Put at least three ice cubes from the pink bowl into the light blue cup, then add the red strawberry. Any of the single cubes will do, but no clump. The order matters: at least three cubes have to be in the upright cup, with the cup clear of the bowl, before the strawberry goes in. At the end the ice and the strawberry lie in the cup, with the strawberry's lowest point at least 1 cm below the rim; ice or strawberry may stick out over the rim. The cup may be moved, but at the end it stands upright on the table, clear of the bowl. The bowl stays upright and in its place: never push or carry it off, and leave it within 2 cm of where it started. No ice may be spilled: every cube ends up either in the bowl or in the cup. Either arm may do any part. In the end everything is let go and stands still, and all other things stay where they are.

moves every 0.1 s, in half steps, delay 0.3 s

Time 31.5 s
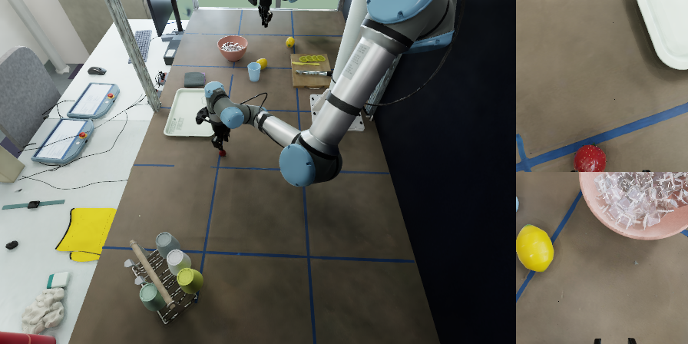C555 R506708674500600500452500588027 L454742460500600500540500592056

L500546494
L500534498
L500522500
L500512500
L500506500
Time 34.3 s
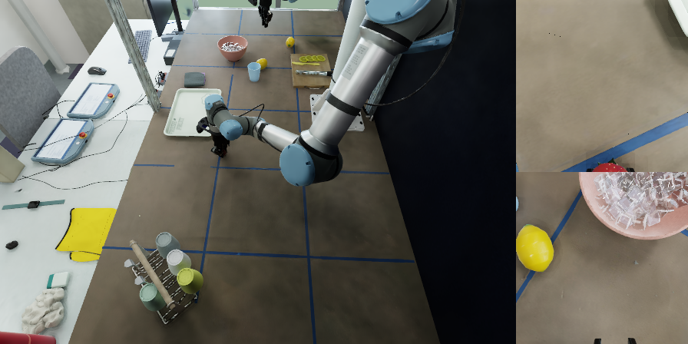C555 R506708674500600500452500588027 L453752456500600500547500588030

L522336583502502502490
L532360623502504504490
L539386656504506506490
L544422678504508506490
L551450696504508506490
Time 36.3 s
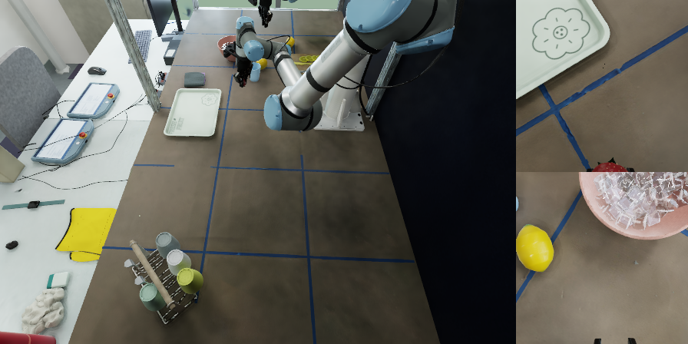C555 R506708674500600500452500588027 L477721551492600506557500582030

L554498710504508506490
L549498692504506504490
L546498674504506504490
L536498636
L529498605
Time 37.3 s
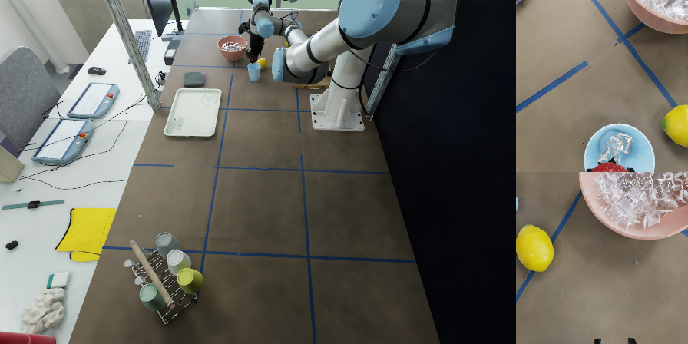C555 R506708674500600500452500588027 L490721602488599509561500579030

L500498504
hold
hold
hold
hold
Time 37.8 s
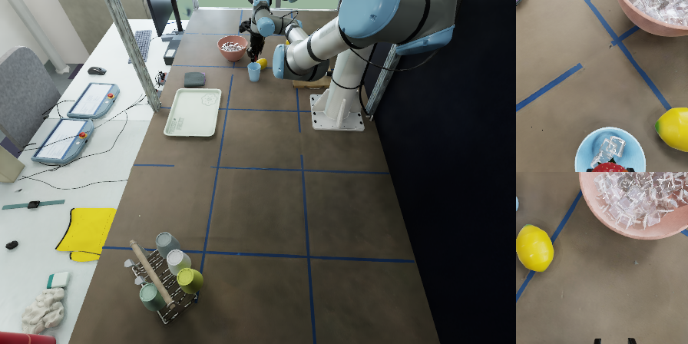C555 R506708674500600500452500588027 L490721604488599509561500579030

hold
L500522502
L500542504
L502562504
L502576502
L502574502
L502568500
L500552500
L500540500
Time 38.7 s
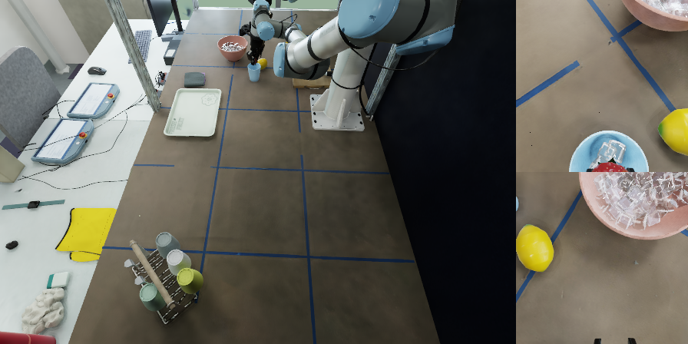C555 R506708674500600500452500588027 L490727605488599510561500579030

L500526500500500500514
L500516500500500500507
L502508500500500500507
L502504500500500500507
L502502500500500500506
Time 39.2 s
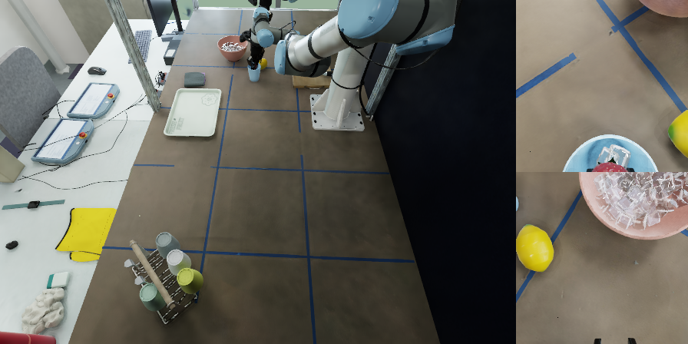C555 R506708674500600500452500588027 L490735605488599510561500579030

hold
hold
hold
hold
hold
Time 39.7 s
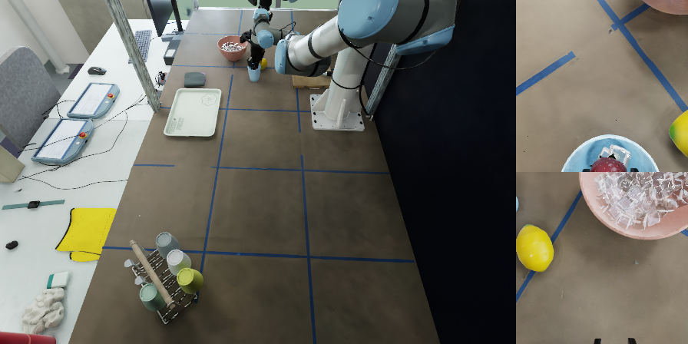C555 R506708674500600500452500588027 L490736605488599510561500579037

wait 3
L498470498
L498442498
L523404483500500500523
L544374466500500500523
L576386446500500500523
L599408431500500500523
L597440435500500500511
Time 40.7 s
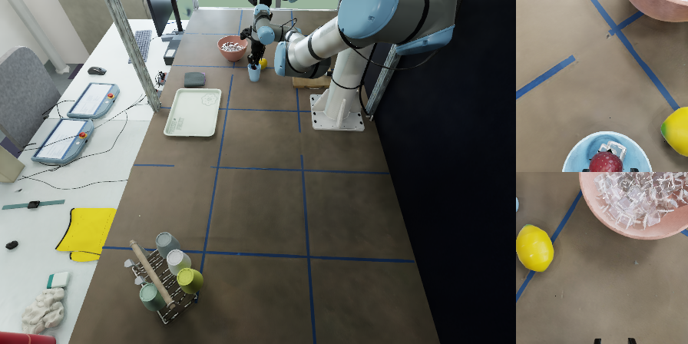C555 R506708674500600500452500588027 L491730605488599510561500579037

L583464442
L558480459
L535492474
L519496485
L510500494
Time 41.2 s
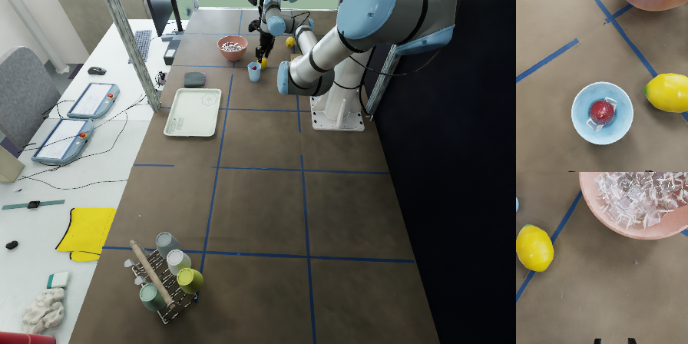C555 R506708674500600500452500588027 L504717597488599510561500579060

L504502496
hold
hold
hold
hold
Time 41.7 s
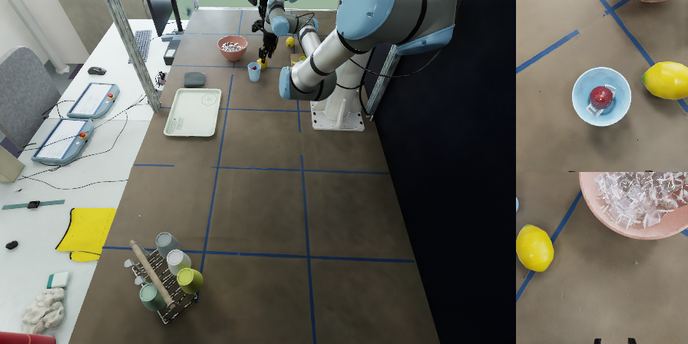C555 R506708674500600500452500588027 L507716594488599510561500579060

hold
hold
hold
hold
hold
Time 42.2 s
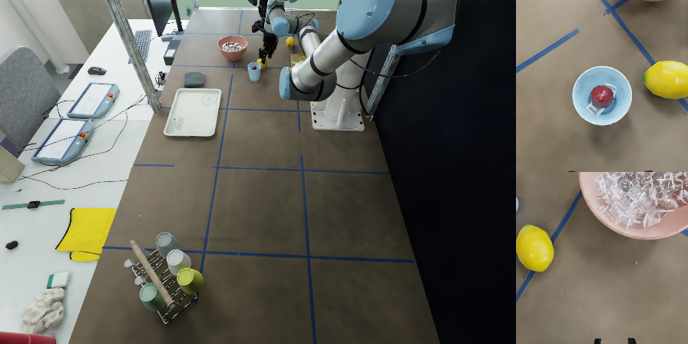C555 R506708674500600500452500588027 L507716594488599510561500579060

hold
hold
hold
hold
hold
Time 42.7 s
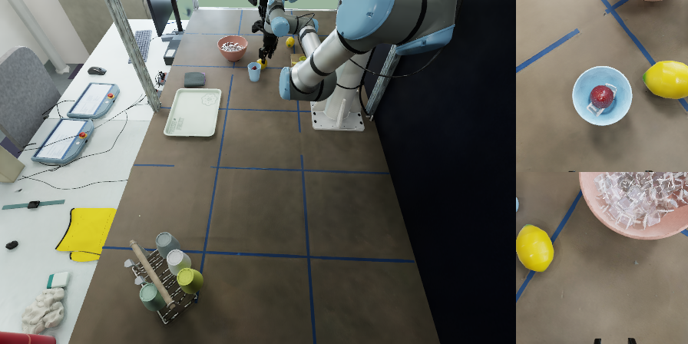C555 R506708674500600500452500588027 L507716594488599510561500579060

hold
hold
hold
hold
hold
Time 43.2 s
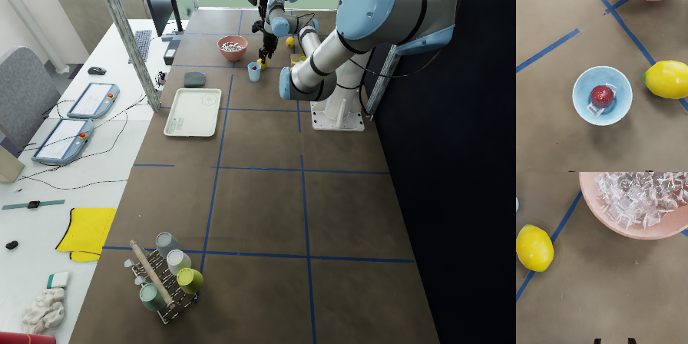C555 R506708674500600500452500588027 L507716594488599510561500579060

done
